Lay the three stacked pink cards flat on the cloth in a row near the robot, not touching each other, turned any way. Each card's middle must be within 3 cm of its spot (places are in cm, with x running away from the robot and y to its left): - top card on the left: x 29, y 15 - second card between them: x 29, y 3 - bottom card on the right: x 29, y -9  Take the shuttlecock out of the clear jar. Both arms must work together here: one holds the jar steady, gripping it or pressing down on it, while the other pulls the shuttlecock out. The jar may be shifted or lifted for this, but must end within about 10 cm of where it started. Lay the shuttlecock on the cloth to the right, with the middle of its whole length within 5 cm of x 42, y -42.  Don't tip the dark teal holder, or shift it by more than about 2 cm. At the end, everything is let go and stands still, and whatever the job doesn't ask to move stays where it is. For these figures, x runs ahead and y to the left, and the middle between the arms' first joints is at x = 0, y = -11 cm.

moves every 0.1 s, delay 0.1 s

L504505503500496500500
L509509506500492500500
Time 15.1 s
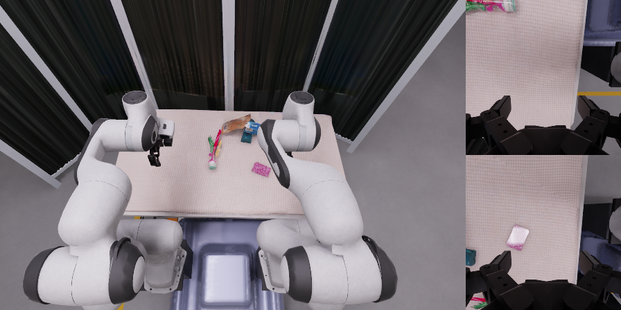C560 R552729379500600496499496400085e553643263 L428729379498600498502498400085e429643263

L521523514500480500500
L533537521500470500500
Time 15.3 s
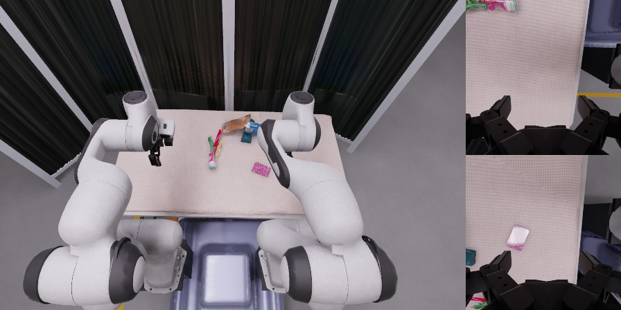C560 R552729379500600496499496400085e553643263 L430730380499600499508499400085e429642264

L544553527500460500500
L549564531499454500500
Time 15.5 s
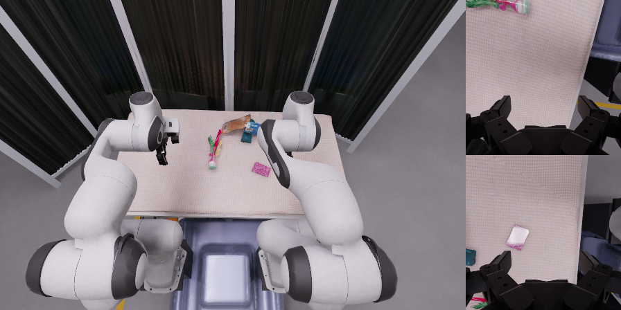C560 R552729379500600496499496400085e553643263 L436735384499600500526500403085e431641268

L552568534498450500500
L552569535498449499500
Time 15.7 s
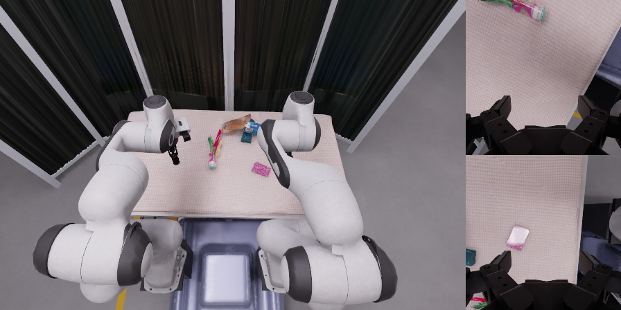C560 R552729379500600496499496400085e553643263 L446746389498600501554501416085e434638279

L553568537498448498500
L554566539499447498500
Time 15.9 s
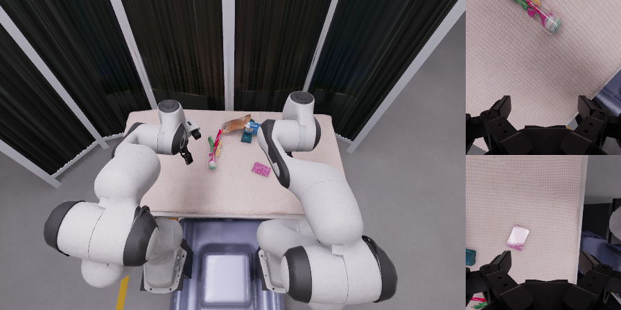C560 R552729379500600496499496400085e553643263 L451753392498600501569502428085e435636287

L555564540499448497500
L555564541499449498500
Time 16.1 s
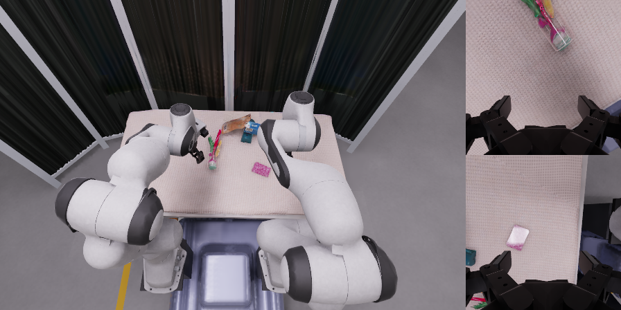C560 R552729379500600496499496400085e553643263 L461764398499600501589502454085e436636302

L548558537498455498500
L543553534498460498500
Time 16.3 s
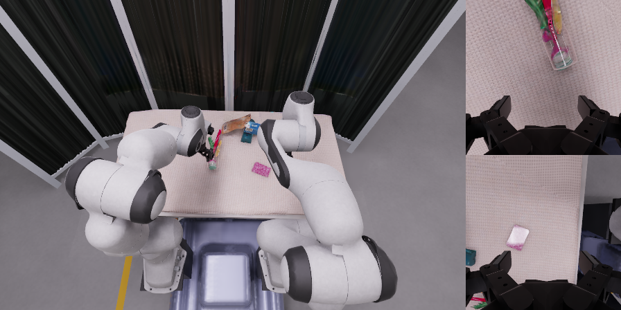C560 R552729379500600496499496400085e553643263 L468771402498600501597502475085e436637314

L532541528499470498500
L524531521499479498500
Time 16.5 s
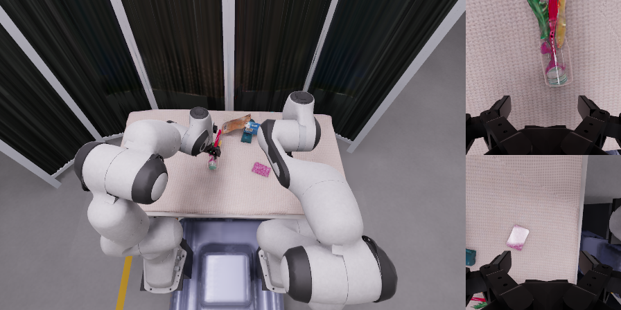C560 R552729379500600496499496400085e553643263 L471776405499600500599501487085e435639321

L516520514499487499500
L510512508500493499500
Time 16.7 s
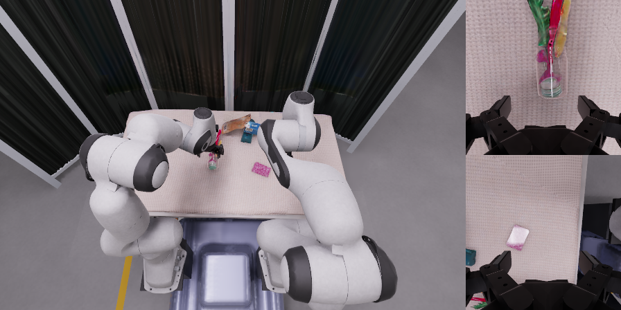C560 R552729379500600496499496400085e553643263 L474779407500600499600500496085e434641327

L506507506500496500500
L503505504
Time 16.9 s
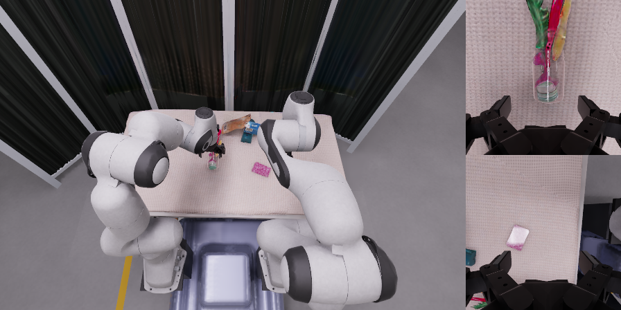C560 R552729379500600496499496400085e553643263 L475779408501600499600499498085e434641328

L502504503
L502505502
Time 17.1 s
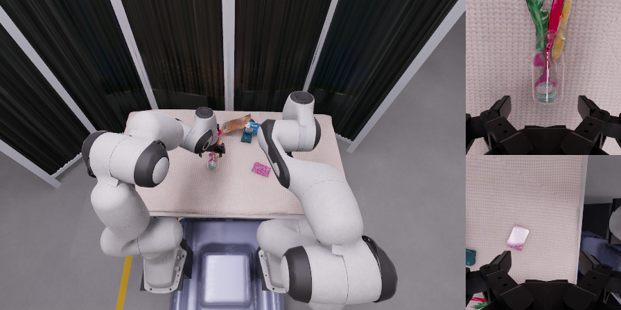C560 R552729379500600496499496400085e553643263 L475779408500600500600500498085e434642328

L502505501
L502504501
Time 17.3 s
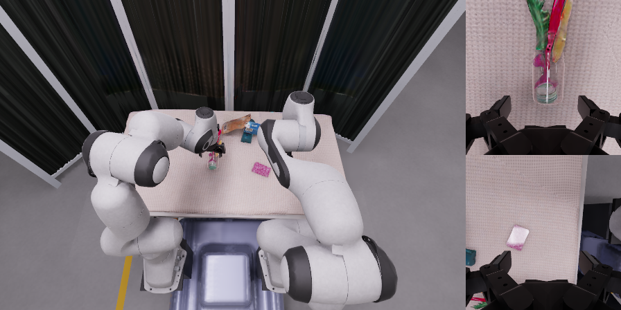C560 R552729379500600496499496400085e553643263 L475780408500600499600500499085e434642329

L501503501
hold
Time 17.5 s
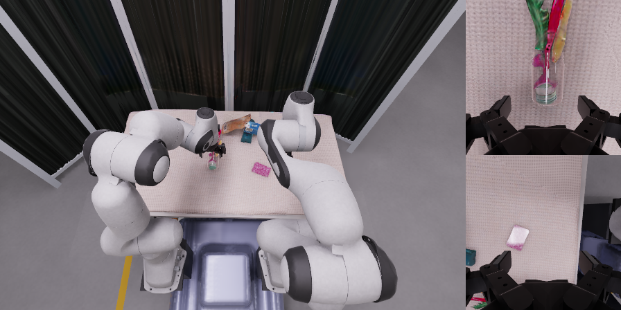C560 R552729379500600496499496400085e553643263 L475781408500600499600500499085e434642329

hold
hold
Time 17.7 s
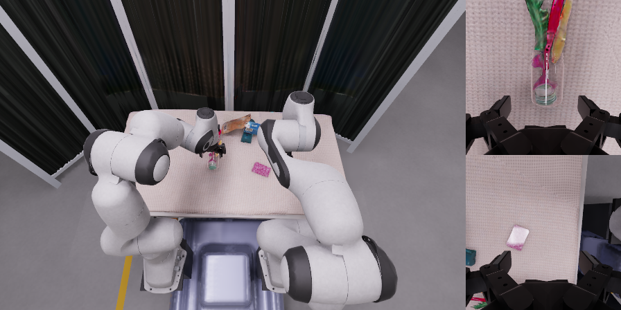C560 R552729379500600496499496400085e553643263 L475781409500600499600500499085e434642330

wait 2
L501505500
L502511500
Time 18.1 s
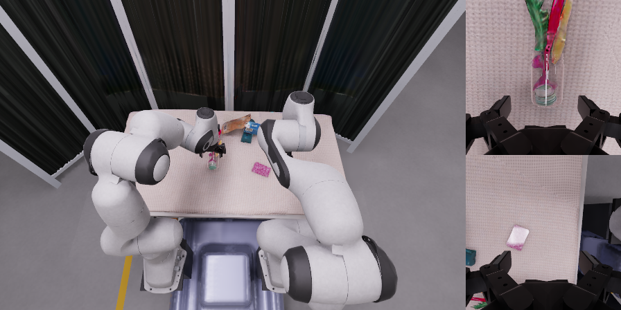C560 R552729379500600496499496400085e553643263 L475781409500600499600500499085e434642330

L504523500
L505534499500501500500
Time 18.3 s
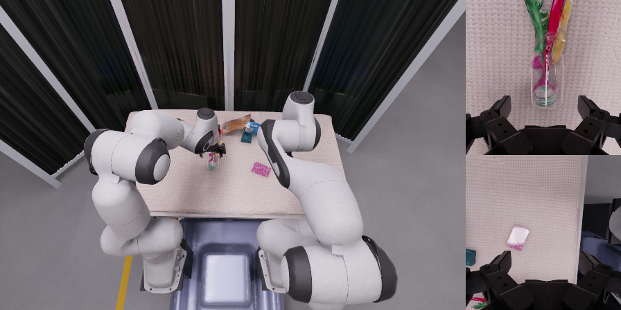C560 R552729379500600496499496400085e553643263 L476784409499600500600501498085e435643332

L504541499
L504543499
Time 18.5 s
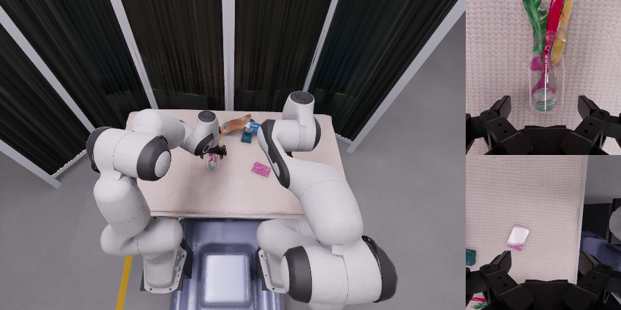C560 R552729379500600496499496400085e553643263 L476789408499600501600501498085e435646337

L503536500
L502527502
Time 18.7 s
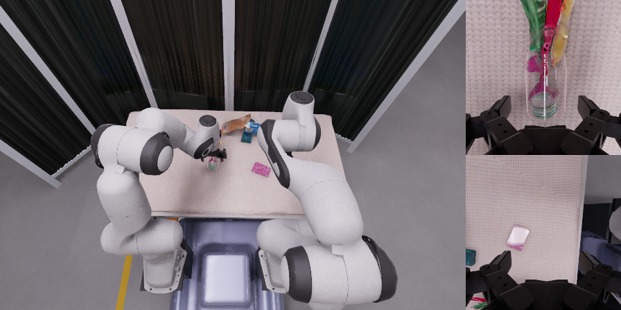C560 R552729379500600496499496400085e553643263 L476794408499600500600501497085e435648340

L502516503500499499460
L501507504500499499460
